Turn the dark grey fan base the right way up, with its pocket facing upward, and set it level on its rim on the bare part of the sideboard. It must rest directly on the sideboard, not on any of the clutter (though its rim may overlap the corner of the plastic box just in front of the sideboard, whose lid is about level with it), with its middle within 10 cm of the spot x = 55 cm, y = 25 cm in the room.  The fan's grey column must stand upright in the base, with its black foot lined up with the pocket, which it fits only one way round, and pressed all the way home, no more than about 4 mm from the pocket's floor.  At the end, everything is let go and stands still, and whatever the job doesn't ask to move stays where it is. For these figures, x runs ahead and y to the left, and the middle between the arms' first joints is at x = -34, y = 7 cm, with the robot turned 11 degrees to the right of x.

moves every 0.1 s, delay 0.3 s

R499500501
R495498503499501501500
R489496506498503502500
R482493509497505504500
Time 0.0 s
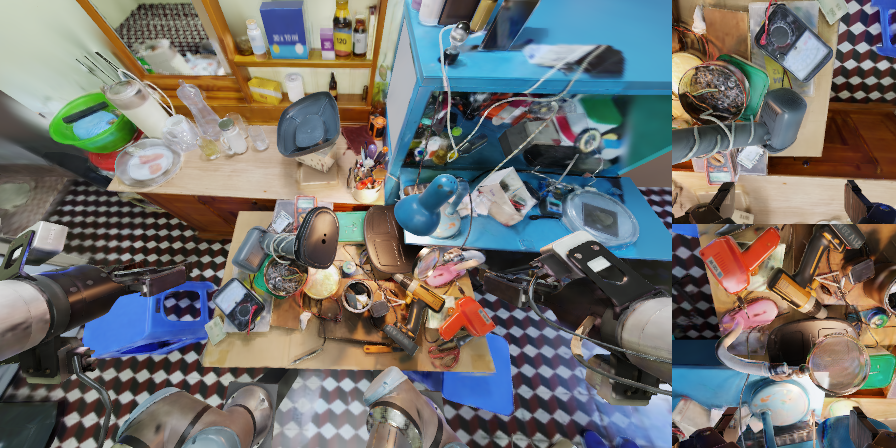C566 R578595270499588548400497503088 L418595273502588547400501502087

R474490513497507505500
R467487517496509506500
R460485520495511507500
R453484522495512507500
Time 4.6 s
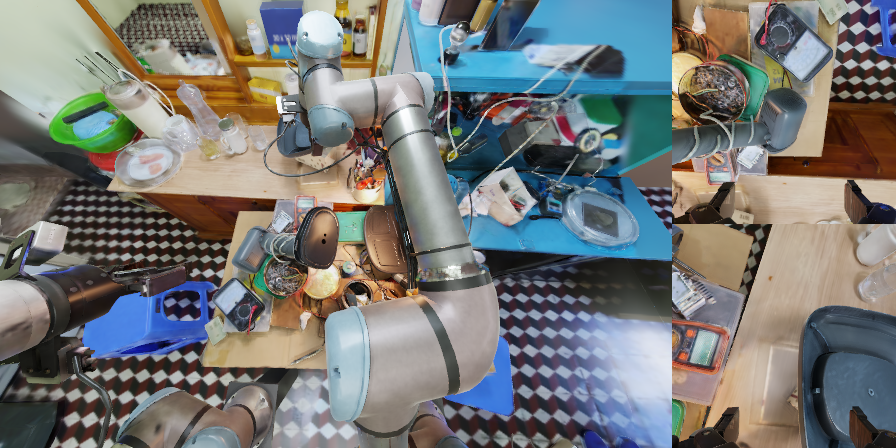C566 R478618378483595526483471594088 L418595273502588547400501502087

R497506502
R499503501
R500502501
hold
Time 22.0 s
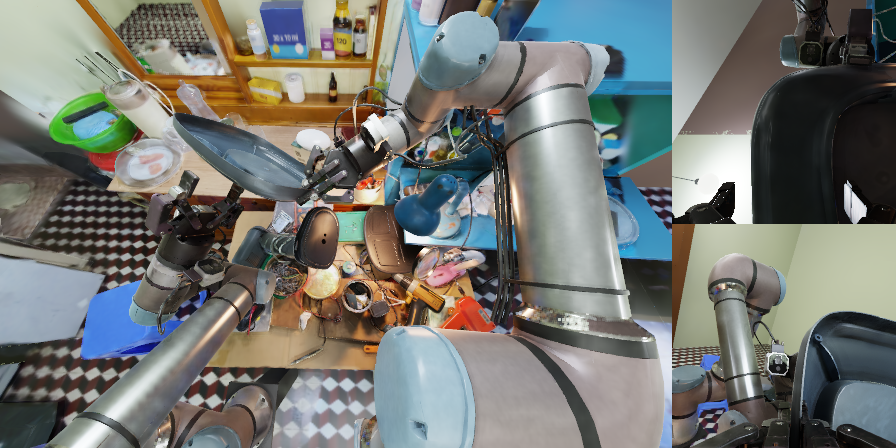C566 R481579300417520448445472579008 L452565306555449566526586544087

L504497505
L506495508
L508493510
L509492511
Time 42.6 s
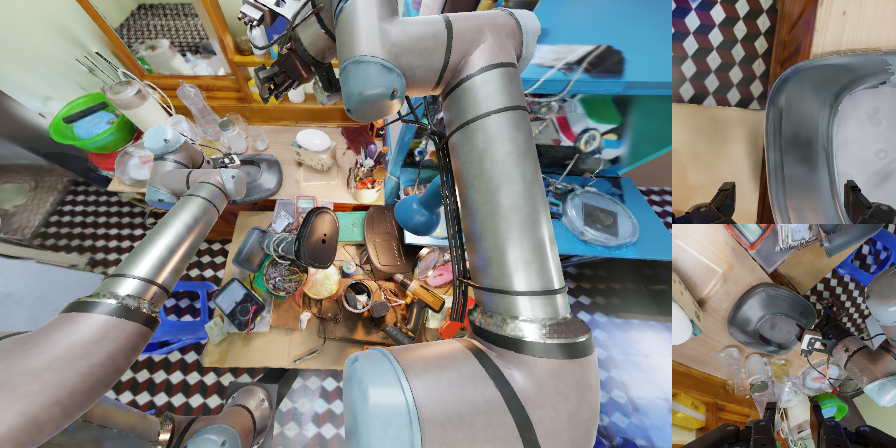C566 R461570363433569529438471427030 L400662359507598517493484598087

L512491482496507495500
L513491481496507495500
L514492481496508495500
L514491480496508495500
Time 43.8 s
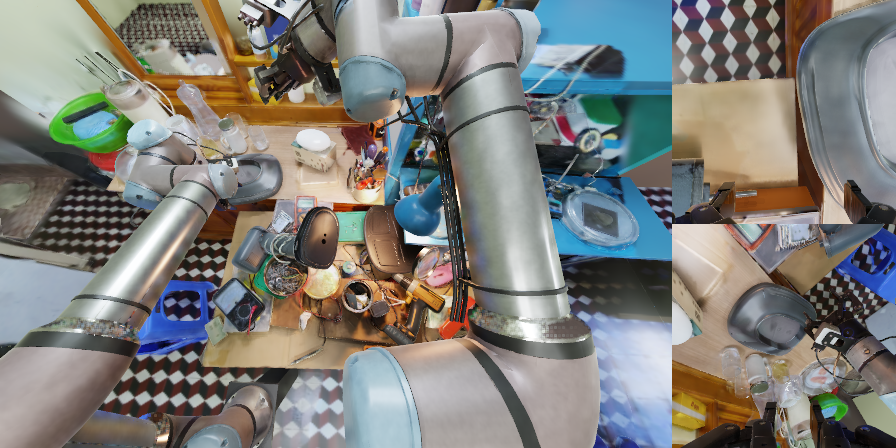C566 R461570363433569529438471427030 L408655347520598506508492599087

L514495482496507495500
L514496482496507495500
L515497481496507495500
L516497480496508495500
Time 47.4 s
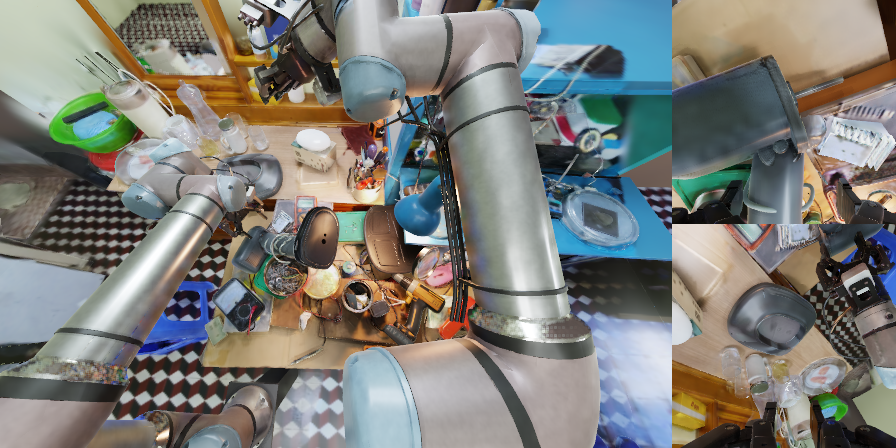C566 R461570363433569529438471427030 L433655316542587473549504587077

L503500497
L503501497499501499500
L503501496
L503501496499502499500
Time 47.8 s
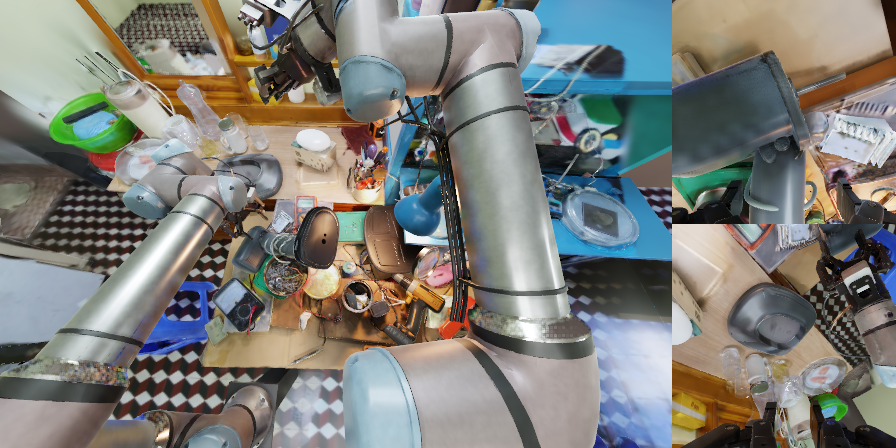C566 R461570363433569529438471427030 L434655315542586472549504587077

L503501496
L503501496
L503501496
L502501497
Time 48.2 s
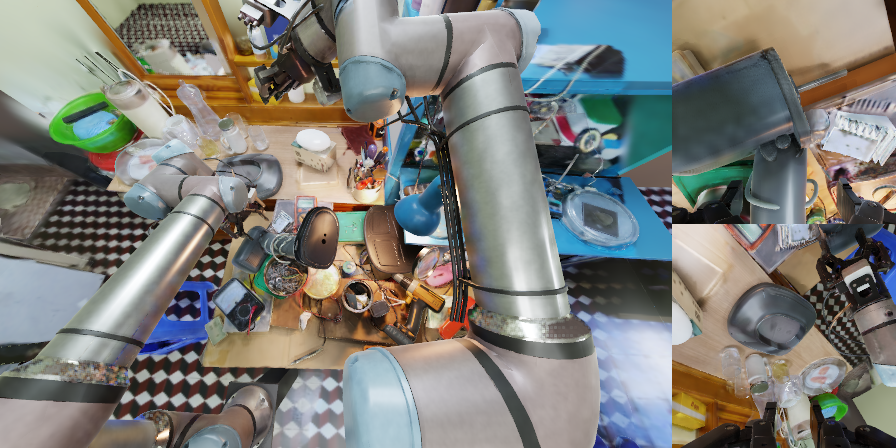C566 R461570363433569529438471427030 L434655315542586471550505586077

L501500497
L501500498
hold
hold
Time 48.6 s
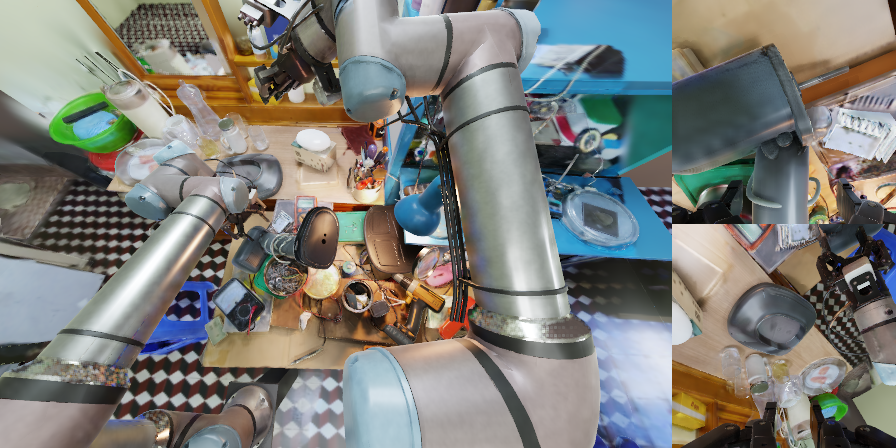C566 R461570363433569529438471427030 L435655314542586470551505586077

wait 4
L501504499499500499500
L502508496
L504514494
L506518493
L507521492
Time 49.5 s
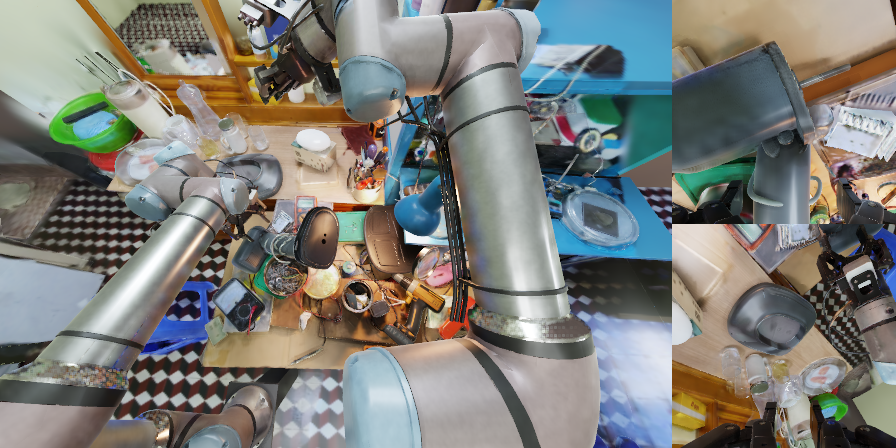C566 R461570363433569529438471427030 L435655313542585470551505586077

L508522491499499500500
L507519493
L507518493
L507516494
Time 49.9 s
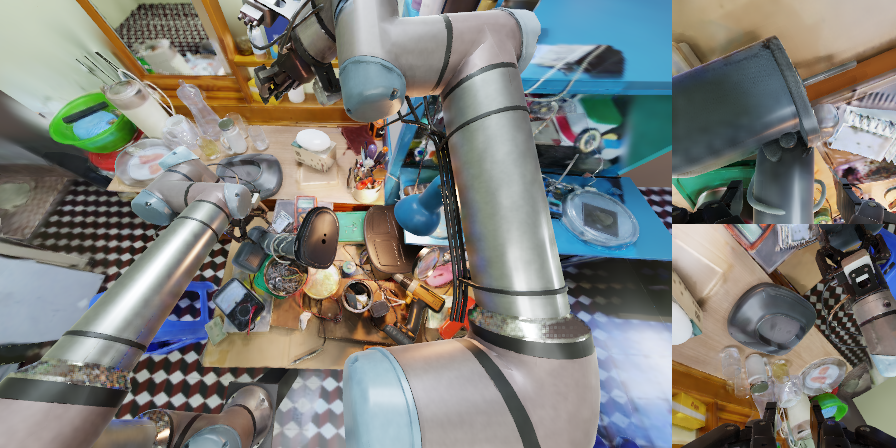C566 R461570363433569529438471427030 L436659312543585470551505586077

L507516494
L506515495
L506514495
L505513496
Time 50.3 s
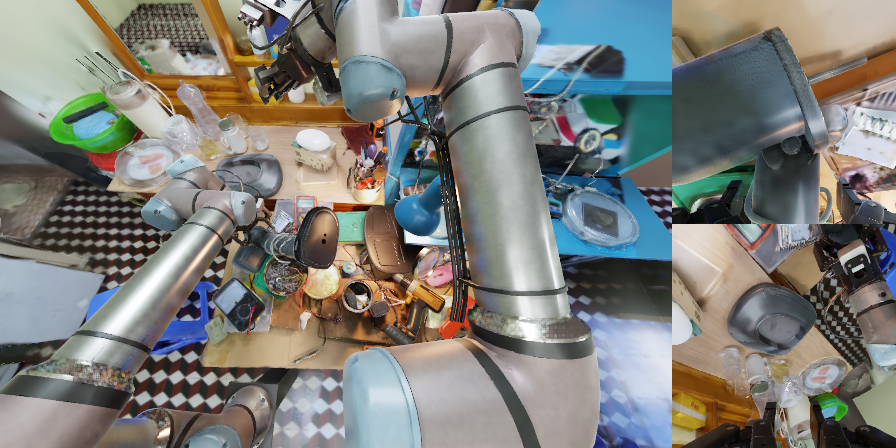C566 R461570363433569529438471427030 L438663310543585469551505586077

L505512496
L505511496
L504510497
L504509497
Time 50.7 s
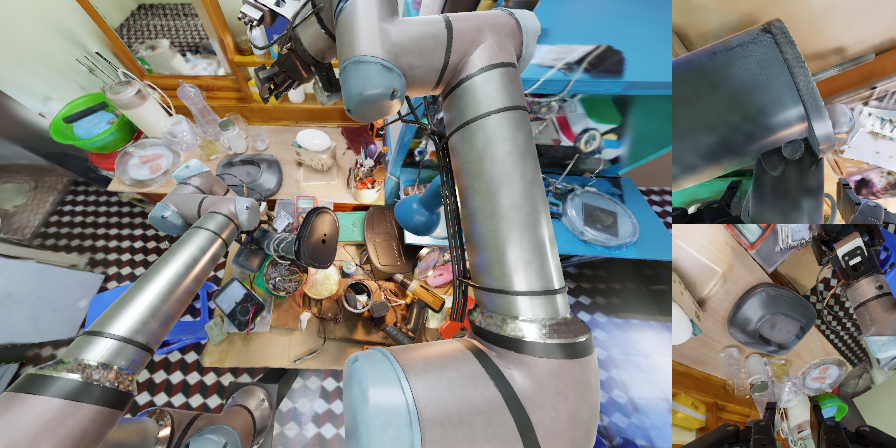C566 R461570363433569529438471427030 L440666309543585470551505586077

L503508497
L503508497
L503507498
L503507498
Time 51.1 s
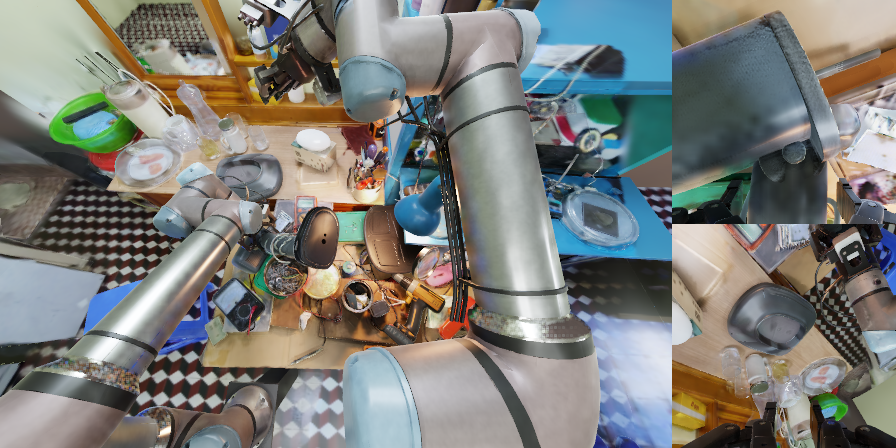C566 R461570363433569529438471427030 L441668308543585470551505586077

L502507498
L502506498
L502506498
L502505499
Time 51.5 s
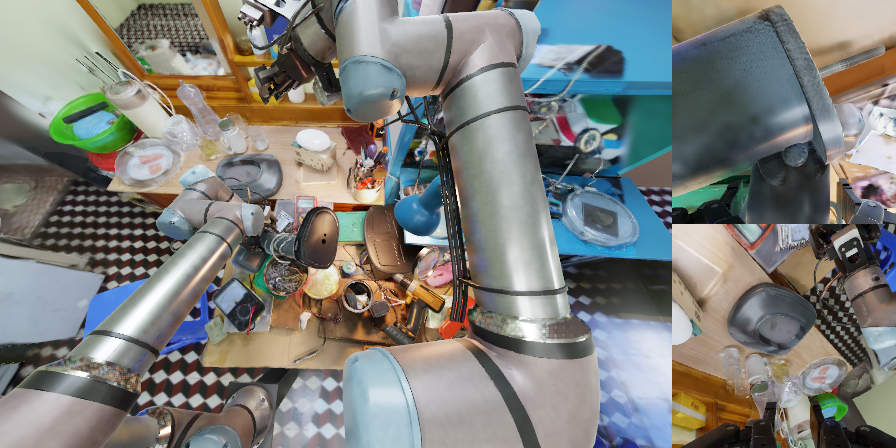C566 R461570363433569529438471427030 L441669308543585470551505586077

L502505499
L502505499
L502505499
L501505498
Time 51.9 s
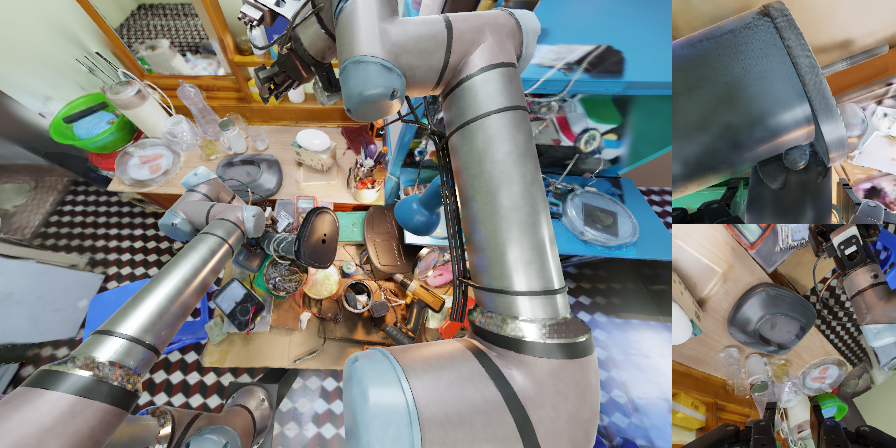C566 R461570363433569529438471427030 L442671307543585470551505586077

L501505498
L501505499
L501504499
L501504499
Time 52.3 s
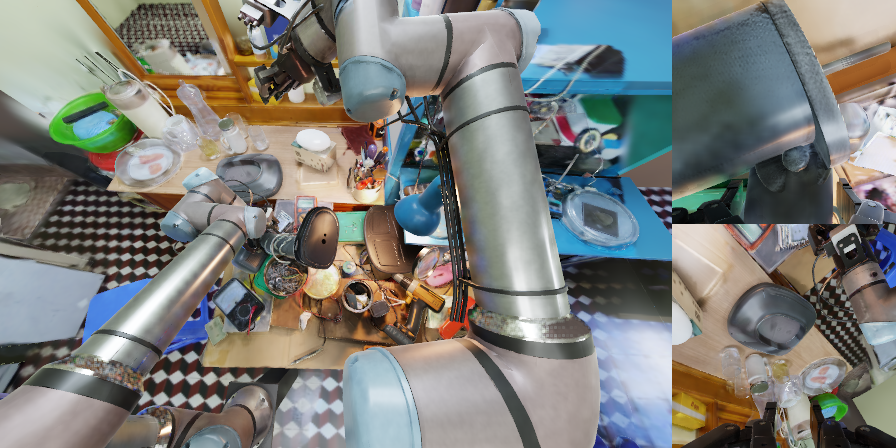C566 R461570363433569529438471427030 L442671307543585470551505586077

L501504499499500500460
L501503499499500500460
L501503499499500500460
L500502499
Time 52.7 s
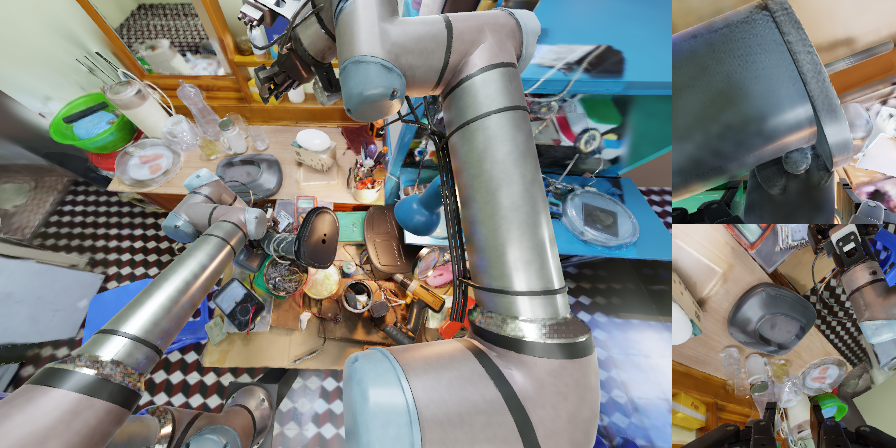C566 R461570363433569529438471427030 L443672307543585470551505586077

L500502500499500500460
L500501500500500500460
L500501500500500500460
L500501500500500500460
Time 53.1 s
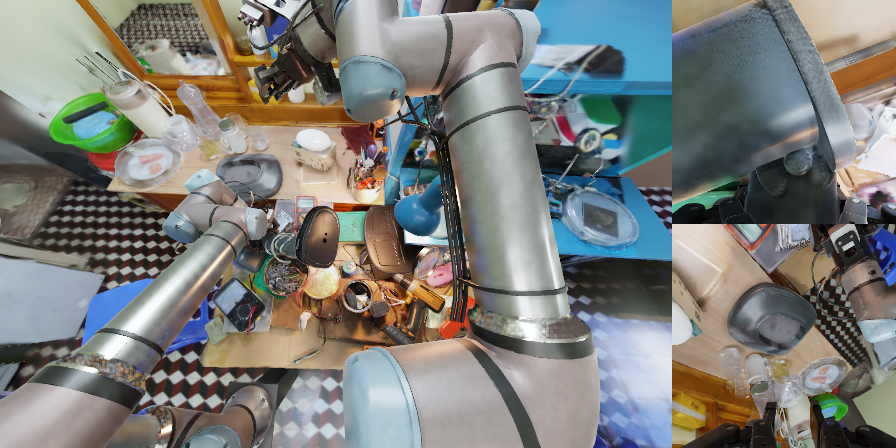C566 R461570363433569529438471427030 L443672306543585469551506586062

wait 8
L499499501
L498498501
L494493501
L490489502
L490489502
L489485503
L488482504501500501490
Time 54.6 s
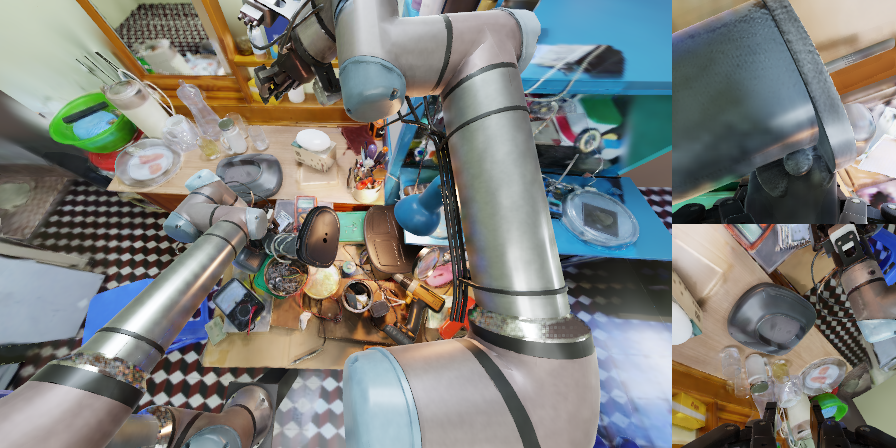C566 R461570363433569529438471427030 L442672306543585469551506586062

L487480505502501501490
L486478505
L488481505
L488480506503501502490
